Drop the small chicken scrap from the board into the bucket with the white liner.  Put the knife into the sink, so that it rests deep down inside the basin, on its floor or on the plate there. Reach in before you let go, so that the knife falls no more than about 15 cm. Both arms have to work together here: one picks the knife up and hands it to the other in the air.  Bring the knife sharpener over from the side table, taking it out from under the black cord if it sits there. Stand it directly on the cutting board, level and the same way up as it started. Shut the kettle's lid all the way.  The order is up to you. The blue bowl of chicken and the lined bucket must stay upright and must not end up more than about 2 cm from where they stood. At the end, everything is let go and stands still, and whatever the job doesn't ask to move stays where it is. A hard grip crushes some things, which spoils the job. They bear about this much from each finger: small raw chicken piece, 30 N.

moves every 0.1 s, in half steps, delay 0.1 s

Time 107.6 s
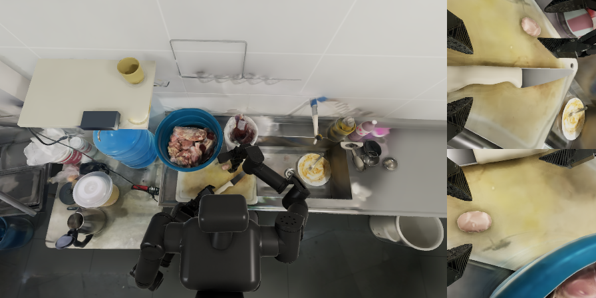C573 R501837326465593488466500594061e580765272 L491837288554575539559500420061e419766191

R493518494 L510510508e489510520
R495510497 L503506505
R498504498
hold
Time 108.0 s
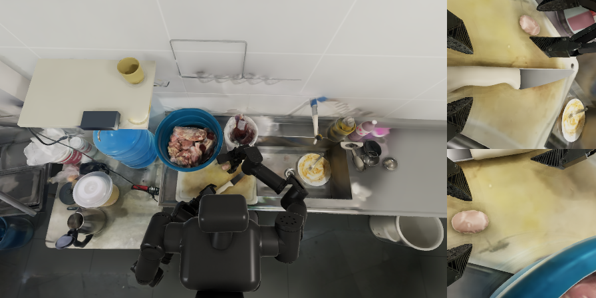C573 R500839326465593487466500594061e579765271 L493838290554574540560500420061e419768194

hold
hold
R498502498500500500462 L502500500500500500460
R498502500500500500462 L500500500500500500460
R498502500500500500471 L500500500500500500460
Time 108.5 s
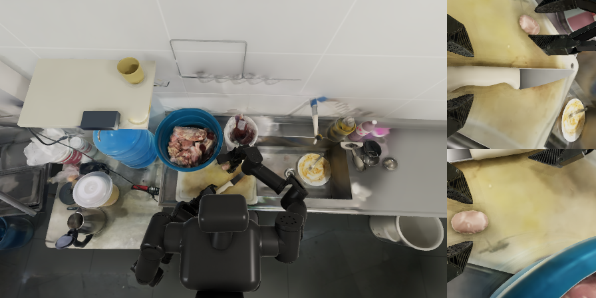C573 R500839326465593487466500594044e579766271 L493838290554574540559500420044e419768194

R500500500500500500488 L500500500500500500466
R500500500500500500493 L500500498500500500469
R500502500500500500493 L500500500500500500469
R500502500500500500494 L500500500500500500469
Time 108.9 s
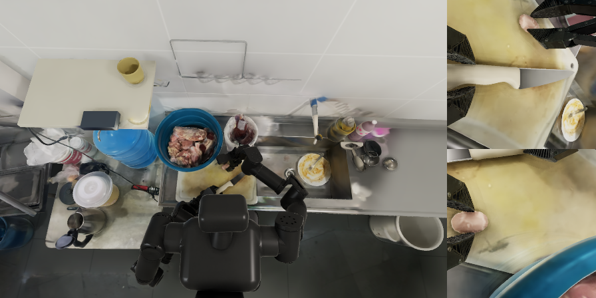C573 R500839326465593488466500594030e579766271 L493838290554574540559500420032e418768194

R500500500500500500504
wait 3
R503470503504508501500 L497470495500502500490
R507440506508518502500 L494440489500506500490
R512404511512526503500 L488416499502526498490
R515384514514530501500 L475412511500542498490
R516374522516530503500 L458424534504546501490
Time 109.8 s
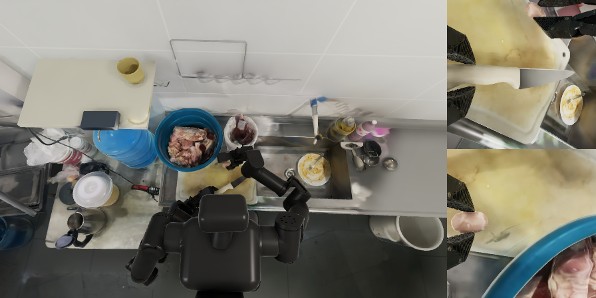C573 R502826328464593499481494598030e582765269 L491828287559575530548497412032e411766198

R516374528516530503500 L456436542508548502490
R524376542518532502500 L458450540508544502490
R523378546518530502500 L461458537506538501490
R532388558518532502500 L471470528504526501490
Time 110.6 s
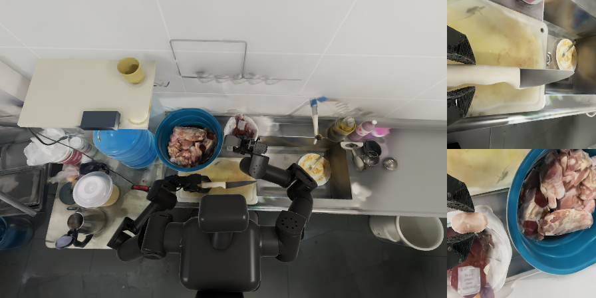C573 R515785349470588538529471591030e584755280 L480812295567574504505500400032e392764222

R554534573514532501500
R529554535508522502500
R513556515503516503500e459558454
R503544505502512502500e460548458
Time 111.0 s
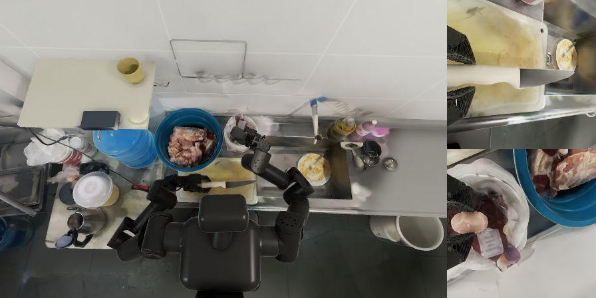C573 R525790363479583552546461580030e581761276 L480812295567574504505500400032e392764222

R498538498499508504500
R498518500
R500506498
hold
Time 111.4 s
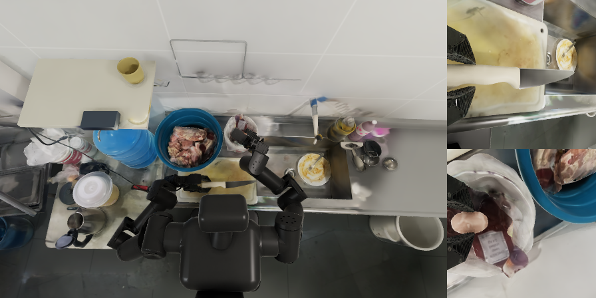C573 R526796363481582554551462577030e576767271 L480812295567574504505500400032e392764222

hold
hold
R500498500500500500531
R500498500500500500531
R500498500500500500524
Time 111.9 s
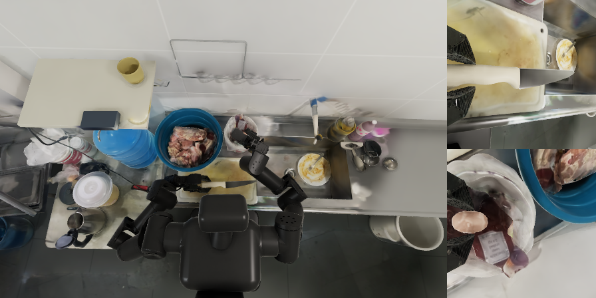C573 R526796363481582554551462577043e576767271 L480812295567574504505500400032e392764222

R500498500500500500509
hold
hold
hold
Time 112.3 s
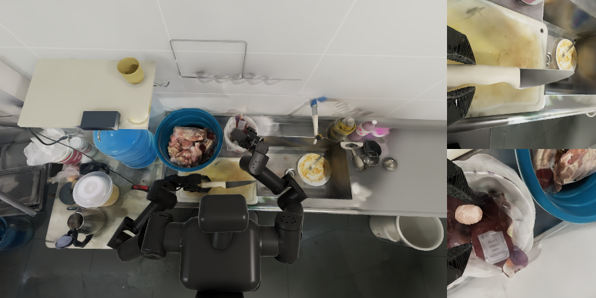C573 R526796363480582554551462577059e577766271 L480812295567574504505500400032e392764222

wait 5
R500474484496492501500
R497448467490486500500
R490438443488478499500
R475444417484470499500e547452529
R465476400482470498500e534468514
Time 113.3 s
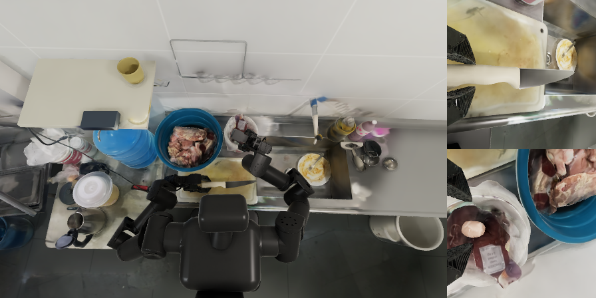C573 R522788352473587542540471587059e583760276 L480812295567574504505500400032e392764222

R455504398484472499500
R450522391484470500500
R450524391484470500500
R451526389482472500500e505500497
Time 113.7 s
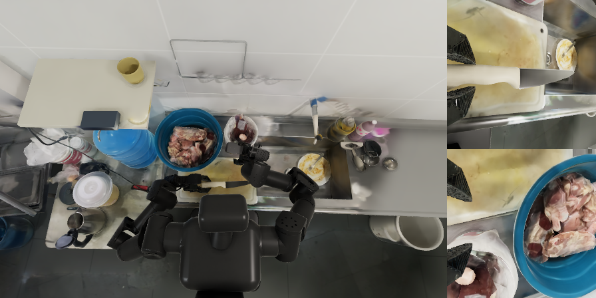C573 R513788330466591524521482596059e587757277 L480812295567574504505500400032e392764222

R449524388482472498500
R447530396482476498500
R446534400484480499500
R448546419488486497500
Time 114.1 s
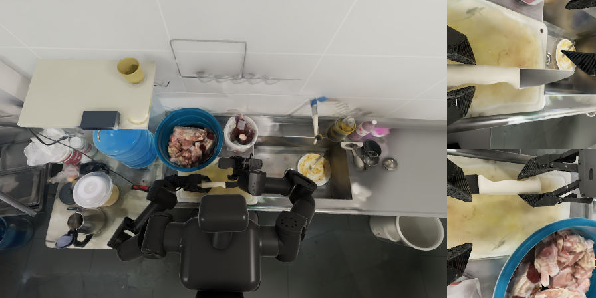C573 R503794309462592506501494600059e586758276 L480812295567574504505500400032e392764222

R453554436490490498500
R459558454492496498500
R462558469
R470554477
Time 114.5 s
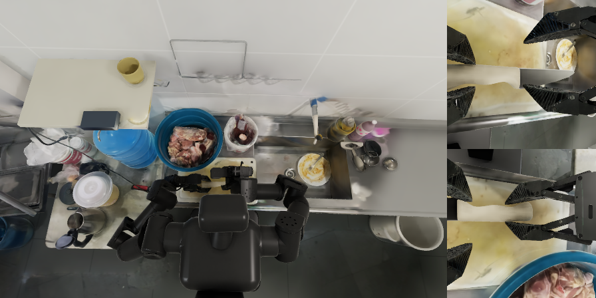C573 R494804299462593499496499600059e580764272 L480812295567574504505500400032e392764222

R474548478
R481534484e487514485
R484524488e492508492
R493512496
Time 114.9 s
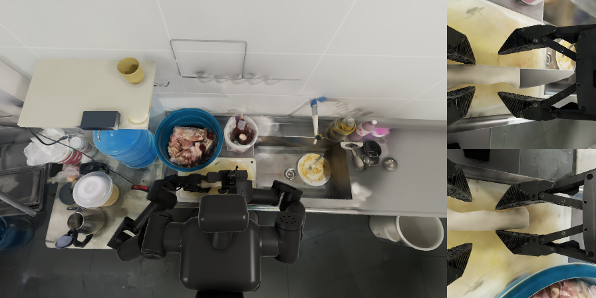C573 R489813296462593498496500600059e576769267 L480812295567574504505500400032e392764222

R497504497
hold
hold
hold
R500502500500500500460
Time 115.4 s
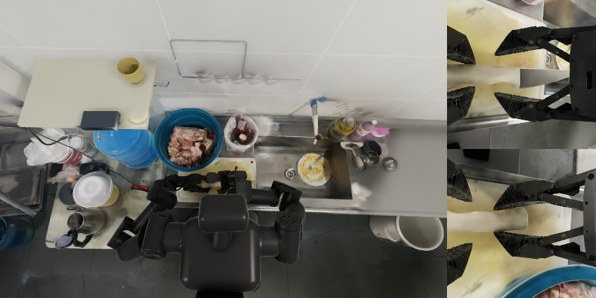C573 R489813295462593498495500600059e576769267 L480812295567574504505500400032e392764222

R500500500500500500460
R500502500500500500460
R500500502500500500467
R500500502502500500469
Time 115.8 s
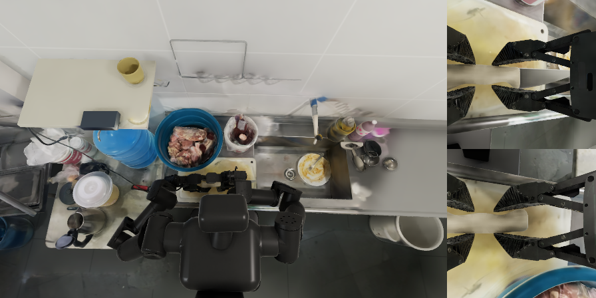C573 R489813295462593498495500600032e576769267 L480812295566575504505500400032e392764222

R500500502502500498469
R500500502500500498469
hold
hold
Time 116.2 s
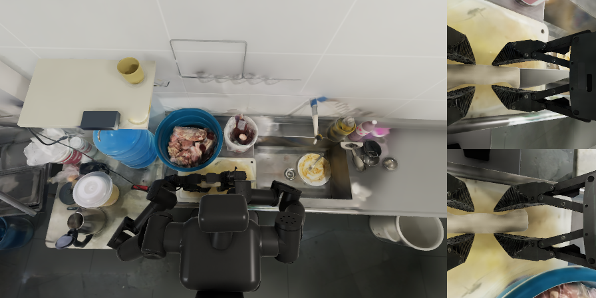C573 R488814295463593498495500600032e575769267 L480812295566575504505500400032e392764222

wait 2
L500498498498500500529
L500500498500500500529
L500500500500500500526
L497504503500498502512
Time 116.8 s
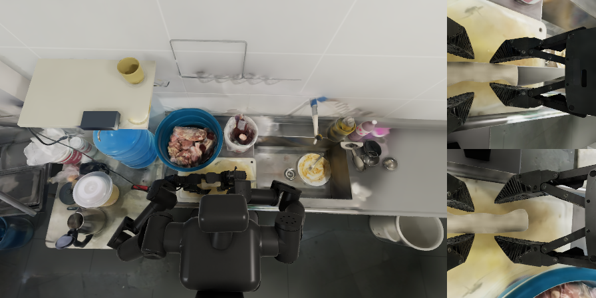C573 R489814295463593498495500600032e575769268 L481812295567574503505500400052e392764222

L495504503
hold
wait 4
L480474500
L461446500
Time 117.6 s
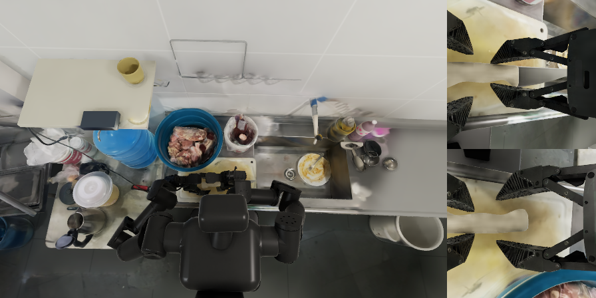C573 R489814295463593498495500600032e576769267 L480811295567574503505500400059e392763221

R532500505 L425436496502498502500
R565498512502502500490 L396438489502496502500
R606498519502504498490 L375472483503490507500
R629498520503504497490 L365502479502486509500
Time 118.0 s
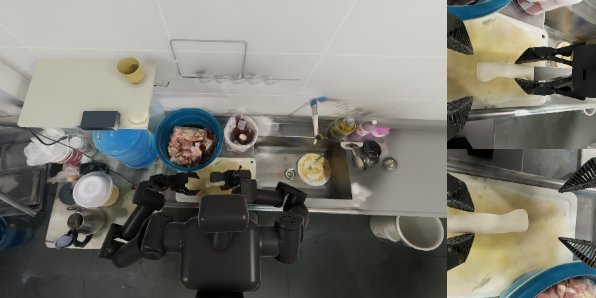C573 R496812297462593499495499600032e583768263 L464799294566575505506501400059e388757213

R640502525503506497490 L363516470498486508500
R640504523503506497490 L360516473500484508500
R643508521503506497490 L360516473500484508500
R643510519503506495490 L363516472500484508500
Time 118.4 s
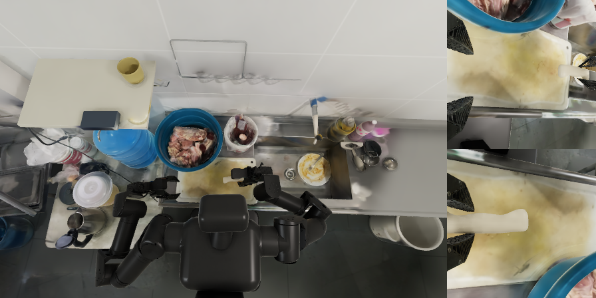C573 R521811303463593503496495600032e602761248 L437801289561578512515504401059e392750196

R644516517501508494490 L364514466500484508500
R644522517501506494490 L368512459500484508500
R644528515501506494490 L370510449501482513500
R645530513501506494490 L374510441501480515500e520462455
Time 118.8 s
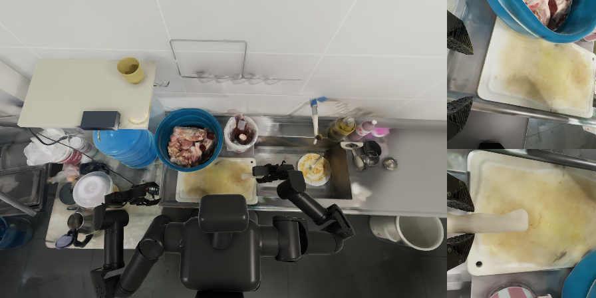C573 R548813308464593507499492600032e615750233 L410803282554582519524507403059e397745186

R639542512501506496490 L381508429499478514500e523456452
R635554511501506496490 L385508419499478516500
R613582506499506496490 L393506411499476516500
R593602506501506496490 L398504406498476518500
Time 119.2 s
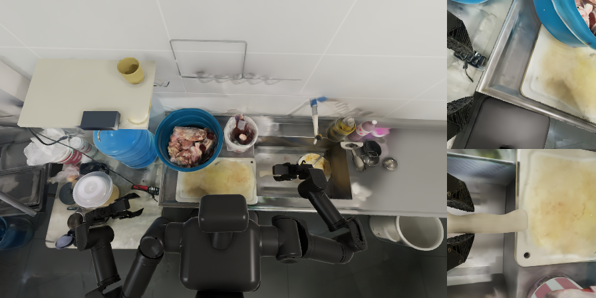C573 R574822312466593511501489599032e620742225 L387804268542587527537511408059e402739177

R553620501501506496490 L401504400500476520500
R527628500502506498490 L405504399500476520500e537460463
R500630498502504500490 L406504397498474518500e529460470
R496630499502504498490 L405502393496476518500
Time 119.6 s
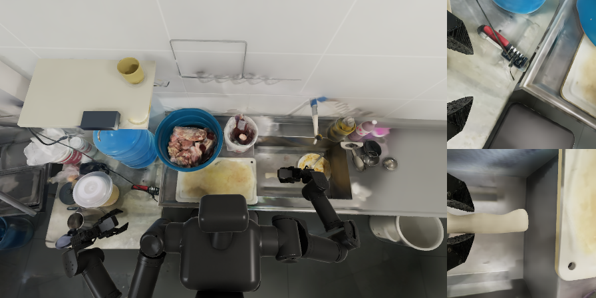C573 R584846313469594514504486599032e615749226 L367805249524591533550518415059e411733170

R489628502504504501490 L404502397498476518500
R492630500 L405502399500476520500
R494628501502504500490 L407502400500476520500e508478490
R493624505 L408502398500476518500e500476492
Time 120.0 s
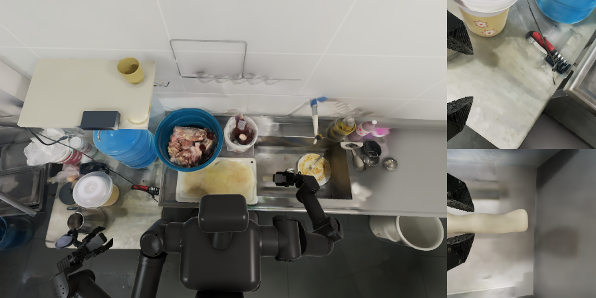C573 R583873312470594517506484598032e606761232 L347806229505593536560525424059e415730167

R493600503 L407502393496476518500
R497574505 L406502397498476518500
R500546510 L404502407500476520500
R501532506 L399504410500474520500
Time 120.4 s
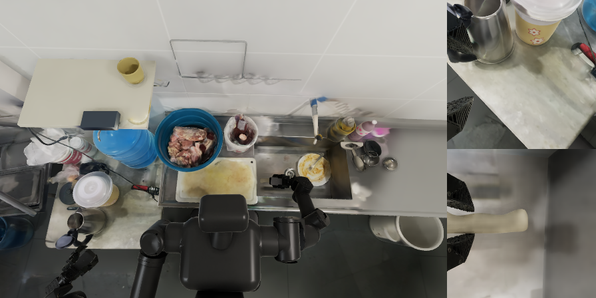C573 R583892312470594518507483598032e595768243 L328806208486593534568534435059e413728167

R501514504 L388510443502474521500
R500504502 L376516467502474521500
L385518501502478517500e440514538
L398518516501482515500e444512539
